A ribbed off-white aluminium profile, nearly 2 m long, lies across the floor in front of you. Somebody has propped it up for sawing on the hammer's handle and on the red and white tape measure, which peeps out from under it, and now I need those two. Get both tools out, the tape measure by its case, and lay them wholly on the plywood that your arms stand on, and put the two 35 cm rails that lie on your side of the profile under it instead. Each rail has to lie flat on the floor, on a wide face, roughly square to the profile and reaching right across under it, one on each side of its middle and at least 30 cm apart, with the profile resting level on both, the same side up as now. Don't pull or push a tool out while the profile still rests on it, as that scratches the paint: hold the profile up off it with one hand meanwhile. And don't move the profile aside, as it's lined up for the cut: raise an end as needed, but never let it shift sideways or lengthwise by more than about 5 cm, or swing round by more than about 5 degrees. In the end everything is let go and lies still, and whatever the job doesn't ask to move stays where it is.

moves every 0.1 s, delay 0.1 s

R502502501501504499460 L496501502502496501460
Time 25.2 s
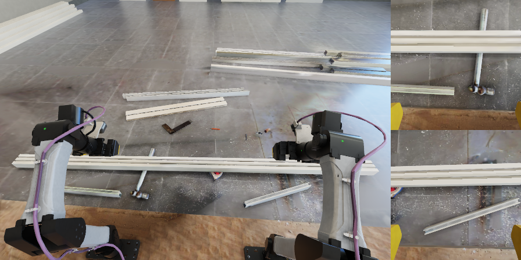C547 R589634345504585552600499494093 L409643354503589545600498497093

R504504502502507499460 L492503504504492501460
R504510501502512499476 L486508503505485501475
R504512500503516499500 L482509501507480502500
R503515497504520499500 L478512498509475502500
R504517497505523499500 L476515497509472502500
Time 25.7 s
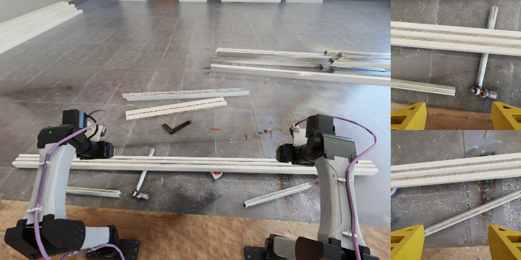C547 R589640345509587549599499485052 L406650354498590544600498508052

R504521496504525499500 L474517497509470502500
R505524497504526499500 L474518498509469502500
R505525497504527500500 L473518499510468503500
R505525497504528500500 L473518498510468503500
R505524497505528500500 L473517498510468503500
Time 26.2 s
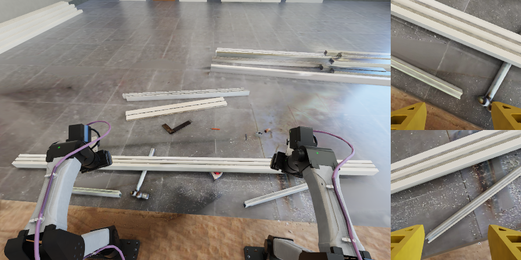C547 R587653341520589542592498460052 L400662350482589542592500539052

R505525496505528500500 L473517498510468504500
R505526496504528500500 L472517498510468504500
R505527496504527500500 L472518497510468504500
R505529496503527500500 L472520497509468504500
R505533496502527500500 L472521497508468505500
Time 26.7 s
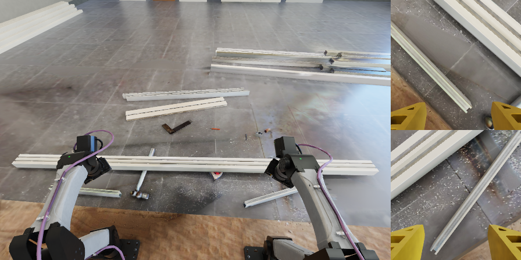C547 R586666338529590533576499435052 L393675348466587535574501568052

R504533496501527500500 L473522496507468505500
R503535496501527500500 L473525496506468505500
R503534495501527500500 L473527495505468505500
R504534494501526500500 L473527494505468505500
R504531494501524499500 L474525493505470506500
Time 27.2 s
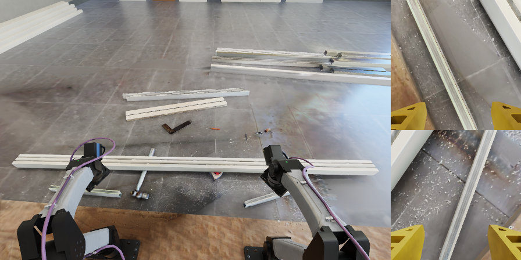C547 R585680335534592521554500416052 L386687346453585523546502589052

R504528494500521499500 L476521493504472506500
R503521495501517498500 L479515494504477505500
R504517495500514498500 L482512495503481505500
R504515494499512498500 L484511494502484505500
R504514494498510498500 L487511493500486504500
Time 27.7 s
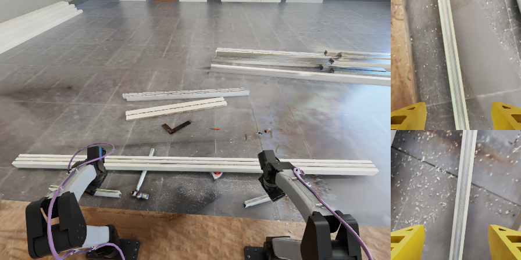C547 R584690334535593514535501406052 L380695344447584511522500598052

R504512493498508497500 L488509493500488504500
R504511492497507497500 L489507492499490504500
R504511491497506497500 L490507492499491504500
R504509492497504497500 L491506492498493503500
R503504491497502497500 L494501494498496502500
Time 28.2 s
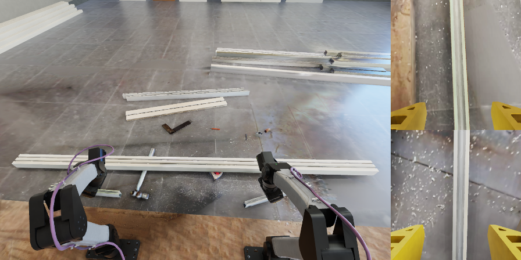C547 R584694334535593511527501404052 L378699343445583506512500599052

R503499492497501498500 L497497496498498502500
R503498492496501498500 L498496496498498502500
R503498493497501498500 L498496496498498502500
R503498493497501498500 L497496496498498502500
R503498493497501498500 L497496496498498502500
R503498493497501498500 L497496497498498502500
R503498493497501498500 L497496497498498502500
R503498493497501498500 L497496497499498502500
R503498494497501498500 L497496497499498502500
R503498494497501498500 L497496497499498502500
R503498495498500498500 L497496496498498502500
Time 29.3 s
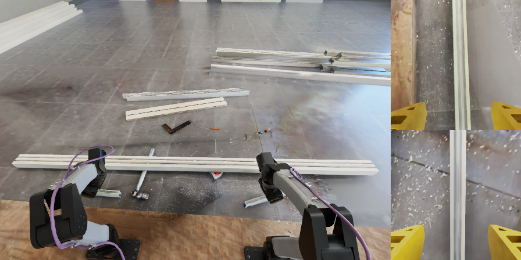C547 R584694333535593510526501404052 L377700343445583506511501599052

R503498496 L497496496498498502500
R503498497 L497496497
R502498497 L497496498
R502498497 L497496498
R503498496 L497496498
R503498497 L498497498
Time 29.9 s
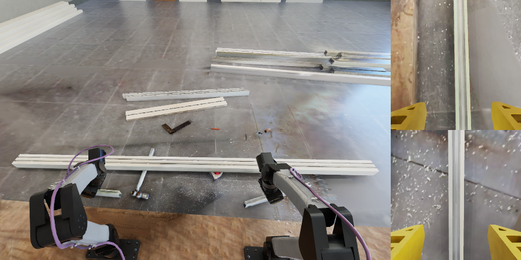C547 R584694333535593510526500404052 L377699343444583505510501600052

R502498497 L499497499
R502498497 L499498499
R503498497 L499498500
R503498496 L499498500
R502498497
R502498497
R503498496
R502498497
R502498497
R502498497
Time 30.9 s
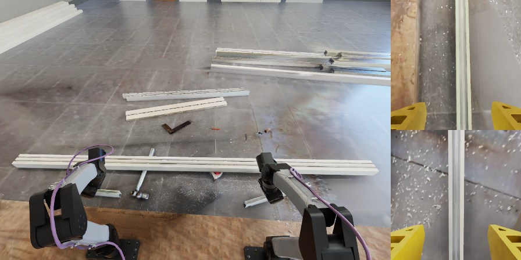C547 R584694333535593510526500404052 L377699343443582504509501600052

R503498496
R502498497
R502498497
R502498497
R502498497
R504505501 L497507504501501500500
R507511505501499498500 L494513509503502501500
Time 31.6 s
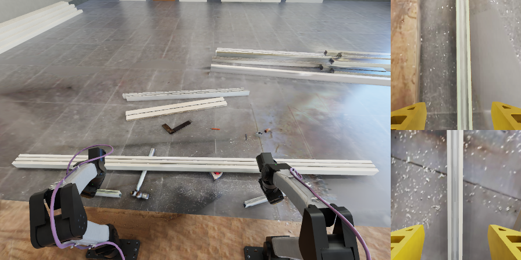C547 R585694333536593509526500403051 L377699343443582504509502600052

R510524506 L491526509503502500500
R512537506500499498500 L489536508
R511539506498499498500 L492540505501501499500
R508534508 L495536506
R503518518503498499500 L498520517504502500500
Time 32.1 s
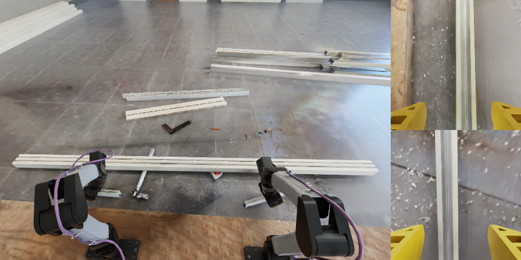C547 R587704332536593505525496403051 L374709343443582501508505600052

R501508524504499499500 L500510522505502500500
R500502521504499499500 L501504520505501500500
R498497524504499499500 L502498522505501500500
R497493524504499499500 L503495521504500500500
R497494521503500499500 L504496517
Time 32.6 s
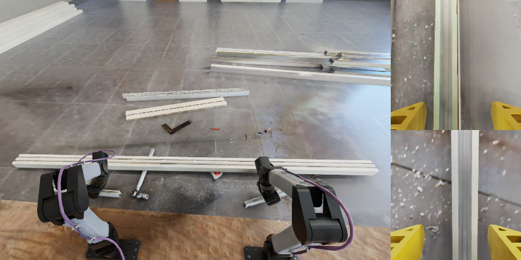C547 R587707337536593506525496403051 L373712348443582502509504600052

R497495516 L504498512
R497496512499500499500 L504499507499500499500
R497496511 L504500506
R497496509 L504499507
R498497506498500499500 L504499506
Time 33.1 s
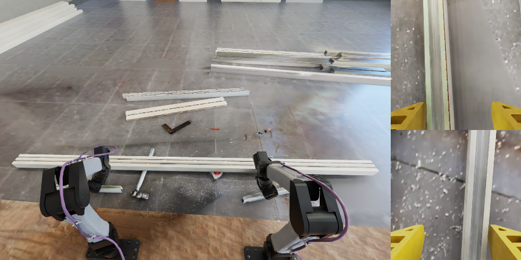C547 R586705342536593508526498403051 L373710353443582503509502600052

R499500504499499499500 L502500503
R500501504500499500500 L501501501500500500500
R500502503 L501502499
R500502503 L501502499
R500502503 L501502499
R500502503 L501502499
R500501503 L501502499
R500501503 L501502499
R500501503 L501502499
R500502503 L501502499
R500501503 L501502499
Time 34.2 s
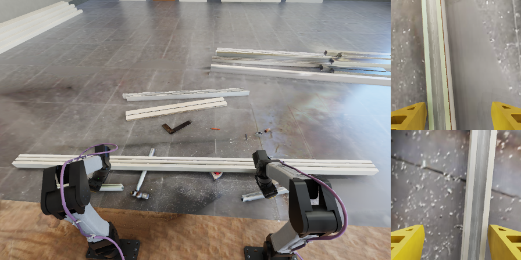C547 R586705343536593508525498403051 L373710355443582503509502600052

R500501503 L501502499
R500500504 L501502499
R500500504 L501502498
R500500504 L501502498
R499501503502500499500 L503505494500498500500
R499503501502501499500 L504508490500496500500
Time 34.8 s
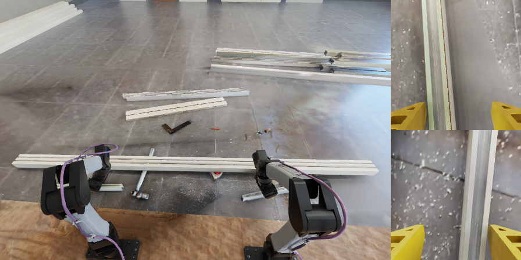C547 R586705343536593507525497403051 L373710355443582503509502600052

R499504498503503499500 L506511484499494500500
R498505494503504499500 L507511484499494500500
R498506493502504499500 L505508488499495501500
R498506490502504499500 L504506490499496501500
R499505489503505499500 L503505492499496501500
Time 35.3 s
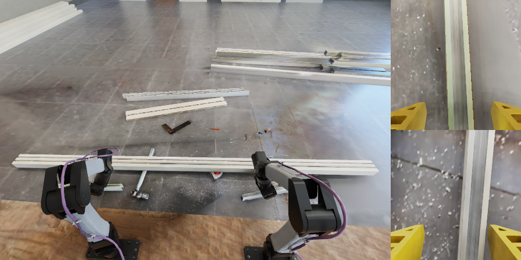C547 R585707343537593508524499403051 L375713350443582499503503600052

R499504490502504499500 L502505493
R499501493503503499500 L501503497500498500500
R500498496504503499500 L500501500
R500499495503502499500 L499499502501500499500
R500498495503502499500 L498499503
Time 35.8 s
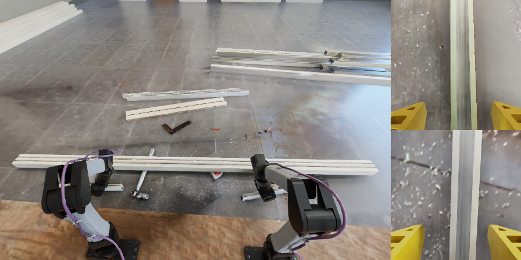C547 R585709340537593506521498402051 L376713350443582498501503600052

R500497495502502499500 L498498503
R501497494500502500500 L499498504
R501497494 L499498504
R501497494 L499498504
R501497494 L499498504
R501497494 L499498504
R500497494 L499498504
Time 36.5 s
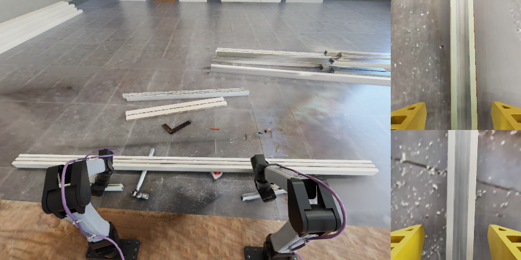C547 R585709340537593506520498402051 L376713350443582498500503600052

R500498494 L500498504
R500500493 L500499504
R501502493 L500499503
R501502493 L500500502
R501501493
R500501493
R500501493 L500500502
R500502493 L500500502
R500501493 L500500502
R500501493
R501501493
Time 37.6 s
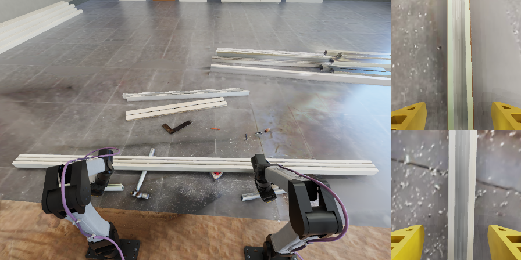C547 R585708340537593507520500402051 L376713350443582499501502600052

R501501493
R501501493
R500501493
R500501493498500500460 L500500500500500500460
R500501495498500500460 L500500500500500500460
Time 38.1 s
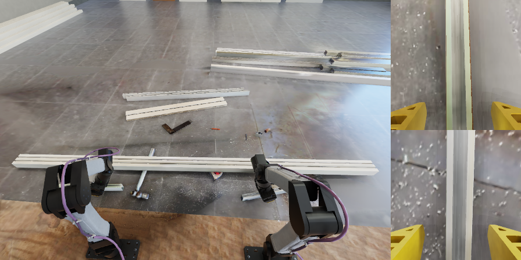C547 R585708340537593507520500402042 L376713351443582499501502600043

R500501496499500500468 L500500500500500500467
R500501497499500500483 L500500500500500500483
R500501497499500500483 L500500500500500500483
R500501497499500500483 L500500500500500500483
R500501499504500501490 L499499505507500500490
R499501501509500502490 L499498510513501500490
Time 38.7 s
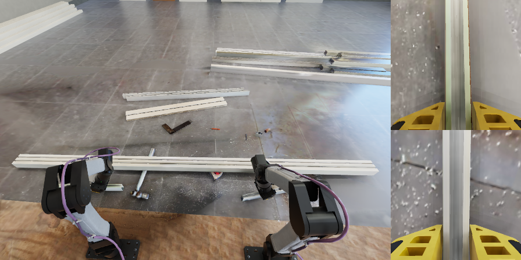C547 R585708339537593507519499402018 L376713351443582499501502600018

R499500503517499504490 L500496508521501500490
R497498507523498506490 L502494504526502500490
R497498510527498507490 L502492503530502500490
R497497513529497508490 L501491505531502500490
R496497515530496508490 L501490508532502501490
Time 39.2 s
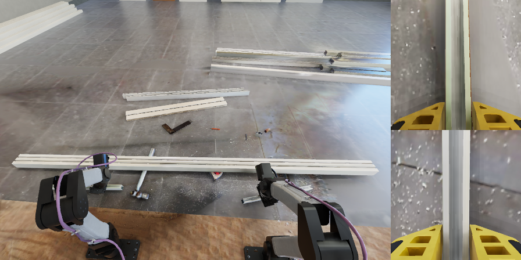C547 R585708335534591524518519404018 L375712351443580518501479598018

R495496516531496507490 L501489510533503501490
R495498515529495507490 L502491508532502501490
R495498513526495506490 L502491506529502501490
R495499512519495505490 L503492505523502501490
R494500509514495504490 L503493503517502500490
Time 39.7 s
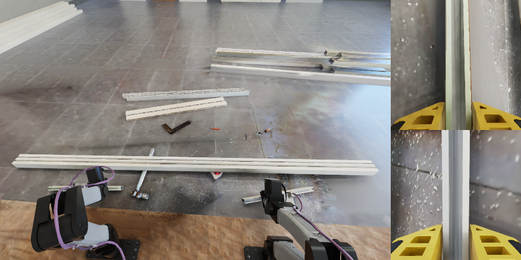C547 R586709334530580552515550415018 L375712351443571542501450586018

R494501507510495503490 L503495501514501500490
R495501505508495503490 L503496500511501500490
R495500505505496502490 L503498499507500500490
R496499507502497501490 L503501498503500499490
R496499507501497501490 L503501498
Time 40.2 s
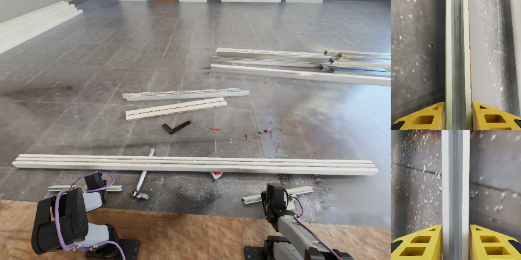C547 R586710334528575560514559420018 L375712351444567549501442581018

R496499507501497501490 L503500498
R497498507502497501490 L503500498
R496498507502497501490 L503500498
R496498507502497501490 L503500498
R496499507501497501490 L503500498
R496499507501497501490 L503500498
R496499507502497501490 L503501498
R497498507502497501490 L502500499
R497498507502497501490
R496499507502497501490
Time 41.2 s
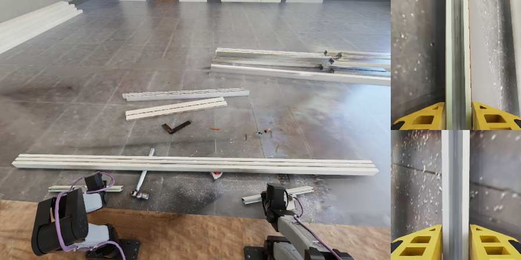C547 R586710334528575560514559420018 L376712350444566549501441581018

R496499507501497501490
R496499507501497501490
R496498507502497501490
R496498507502497501539 L501500500500499500539
R497498507502497501539 L501500500500499500539
R497499507501497501530 L500500500500500500531
R496498507502497501500
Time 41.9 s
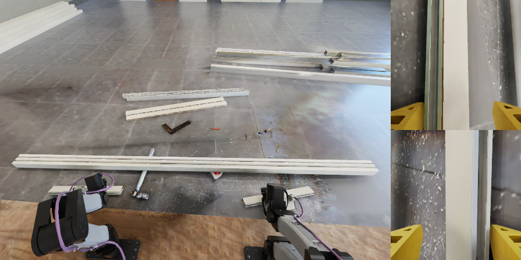C547 R586710334528575560514558420055 L376712350444566550500440580055

R496498508502497501500
R496497508502497501500
R496497508503497501500
R496497504497496500500 L501501494492500501500
R497498500492495499500 L502501489486499501500
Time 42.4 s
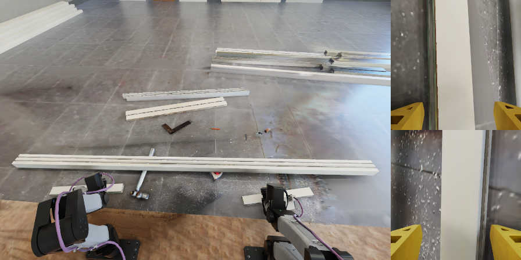C547 R586710334528576559514557419056 L376712350444566550500440580056

R497496498484495498500 L502499487478500501500
R498495497478495496500 L499496487472500502500
R498494500476496495500 L497495489469500503500
R499496499474497494500 L497497488467500504500
R500498496473498494500 L498502485465500504500
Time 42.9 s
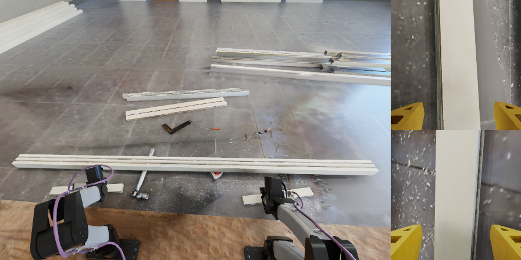C547 R585709332528586541517538409056 L376710349445576536500457590056

R502496497475499494500 L498505482464500504500
R501497500476499494500 L497502485466500504500
R501499501476500494500 L496499490469500505500
R500501503481500495500 L496497493475500505500
R500500503486500496500 L496497494480499505500
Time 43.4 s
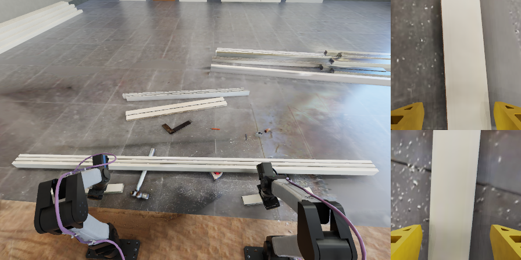C547 R585708333533593514520507402056 L377712348445583510501489599056

R502498499492500496500 L496497492486499504500
R504496498496501496500 L495498492491499503500
R503496499498500497500 L495497493494499503500
R502496502 L495497495495499503500
R501497504 L496497495495500503500
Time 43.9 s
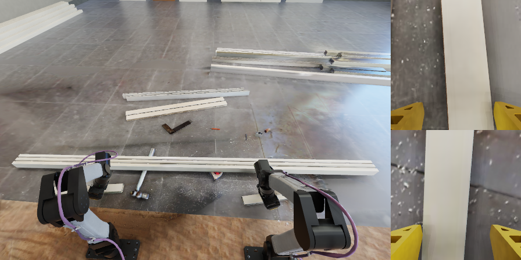C547 R586708332536593505519498402056 L377713347445584503502497600056

R501497504 L496497495495500503500
R500497504 L496497495495499503500
R500497504 L496497496495499503500
R500497505 L496497496495499503500
R500497505 L496497495495500503500
R500497505 L496497495495500503500
R500497504 L496497495495499503500
R500497504 L496497496495499503500
R500497505 L496497495495499503500
R500497505 L496497496495500503500
R500497505 L496497496495500503500
R496496506501502499513 L496497496495500503500
R492495507501505499513 L496497496495499503500
R483496509501506499507 L496497495495499503500
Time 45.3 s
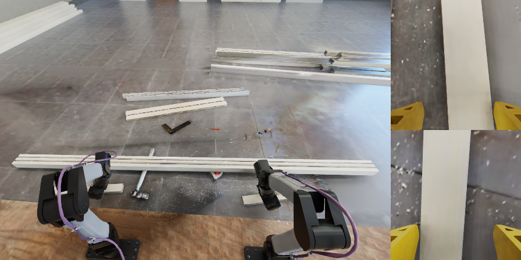C547 R585708332537593505519498402065 L377713347446584503502498600056

R477498509501507499500 L496497496496499503500
R474505506500506499500 L496496497496500503500
R476509503500506499500 L495496498496500503500
R483509502500505499500 L495496498496500503500
R488510503500504499500 L496496498496499503500
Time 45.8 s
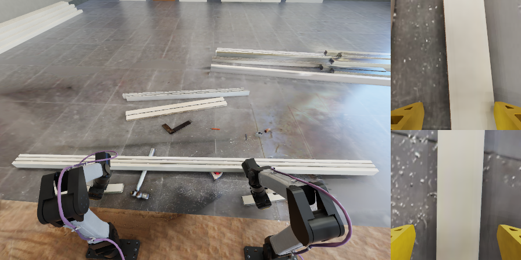C547 R576708334537593505515499401068 L377713347446584502502498600056

R491511504501503500500 L496496498496499503500
R492512505 L495496498496499504500
R494509506 L495496499497500504500
R494510506 L495496499497500504500
R494511506 L496496499497500503500
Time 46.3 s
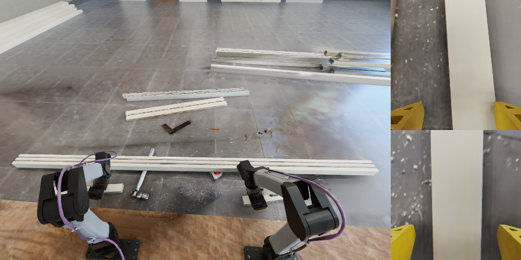C547 R573711333538593504512499401068 L377713346446584502502499600056

R496510502 L496496499497500503500
R498508499499500500500 L496496499497499503500
R501507495 L496496499497499503500
R501506495 L496496499497500503500
R501506495 L496496499497500503500
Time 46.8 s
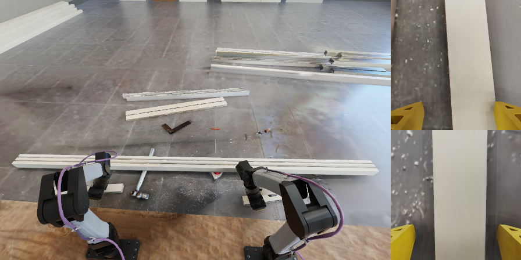C547 R572712334538593504512499401068 L377713346446584502502499600056

R500505498 L496496499497500503500
R500505498 L496497499497500503500
R500505498 L496497499497500503500
R500505498 L496497499497499503500
R500504499 L496497499497500503500
R500504499 L497497499497500503500
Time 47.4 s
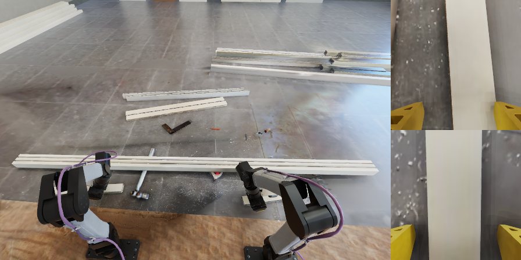C547 R573712333538592503512498401068 L377712346445584501502499600056

R499504500 L497498499497500502500
R499503501 L497498499497500502500
R499503501 L497498499497500502500
R499503501 L497498500498500502500
R499503501 L497498500498500502500
R499503501 L497498500498500502500
R499503500 L497498500498500502500
R499503500 L497498500498500502500
R500503499 L497498500498500502500
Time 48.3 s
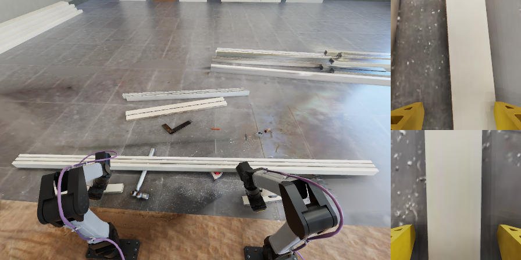C547 R573712333538593504512499401068 L376712346444583501501500600056

R499502500 L498499499
R500502499
R500502499
R500502499
hold
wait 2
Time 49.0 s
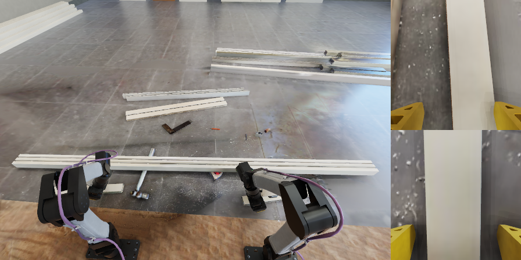C547 R573713333538593504512499401068 L376712346443582500501501600056

hold
hold
hold
R499501500499500500460
R499501500499500500460
R499501500499500500460
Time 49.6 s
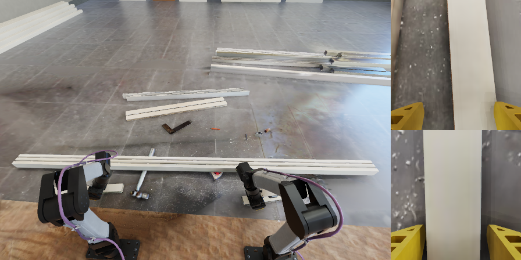C547 R573713333538593504512499401045 L376712346443582500501501600056

R499500500499500500461
R499500500499500500461
R499500500499500501461
R499500502499495501490
R498500504499491501490
R498499506499485501490
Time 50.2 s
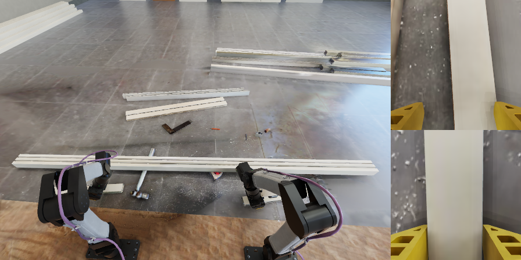C547 R573713333538592504513499401040 L376712346443582500501501600056

R498499508499479502490
R498499509499475502490
R497499508499471503490
R497498509499469503490
R496498509499468503490
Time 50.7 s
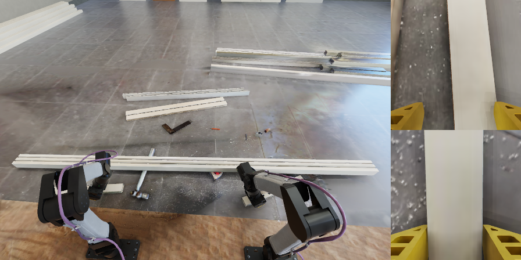C547 R573713335537592512535498407040 L376712346443582500501501600056

R495498510499468503490
R494498511500467503490
R494498511500467503490
R493498511500466503490
R493498511500466503490
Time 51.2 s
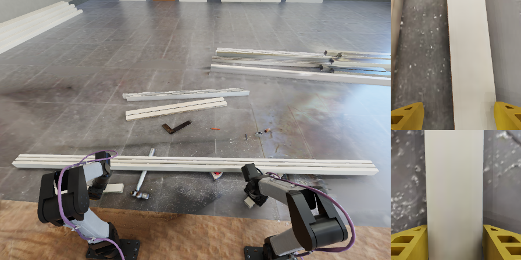C547 R575713338531592522565497424040 L375712346443582500501501600056

R492498512500466503490
R492498511500466503490
R491498510500465503490
R491498510501465504490
R490498510501465504490
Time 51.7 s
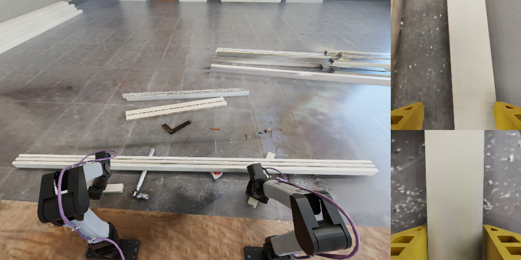C547 R576713341523593530586495450040 L375712346443582500501501600056

R490499510501465504490
R489500509501466504490
R490502507501469504490
R491503506501472504490
R492504504500478503490
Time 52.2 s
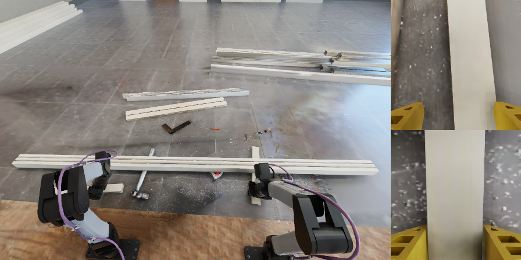C547 R577713345512593535598495480040 L375712346443582500501501600056

R492504502500483503490
R493502502500489502490
R495500502501494502490
R496500501501496502490
R496500501501496502490
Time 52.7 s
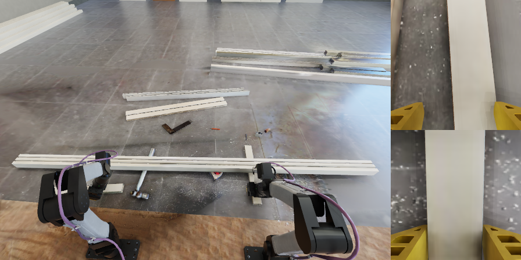C547 R576713346506593537600496492040 L375712346443582500501501600056

R496500501501496502490
R496500501501496502490
R496501501501497502490
R496500501501497502490
R496500501501497502490
R497500501501497502490
R497500501501497502490
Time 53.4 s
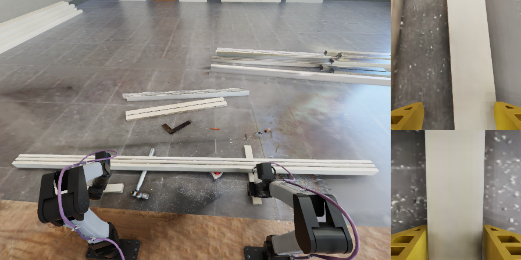C547 R576713346506593537600496493040 L375712346443582500501501600056

R497501501500497502490
R497500501
R497500501
R497500501
R497501501501498502540
R497500501501498502540
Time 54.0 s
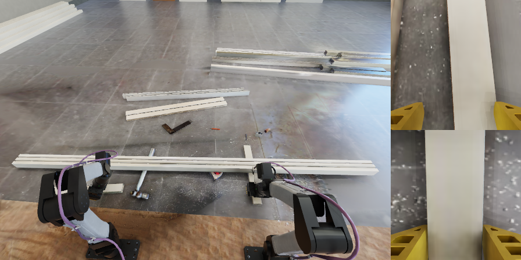C547 R576713346506593537600496494042 L375712346443582500501501600056

R497500501501499502540
R497499503501499502517
R497499503501499502512
R497499503501499502505
R497499503
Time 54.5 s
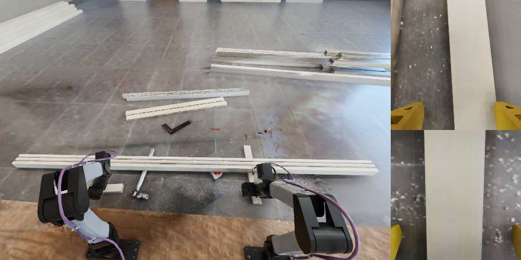C547 R576713346506593536600496495092 L375712346443582500501501600056

R497499503
R497499503
R497499503
R497499503
R497495498499502502500
R497491492497505502500
R499480489496511502500
R501469488495516502500
R502456495497521501500
R504447505499524500500
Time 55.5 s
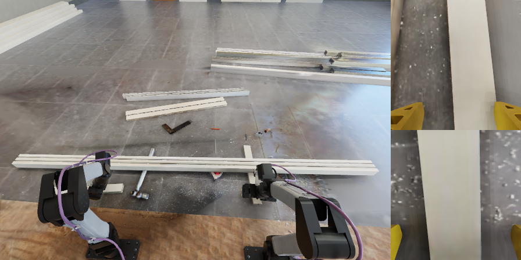C547 R575711341506595530599498487092 L375712346443582500501501600056

R508451508497527499500
R512459506493530499500
R514465504491531500500
R515469503489531501500
R514470505491531502500
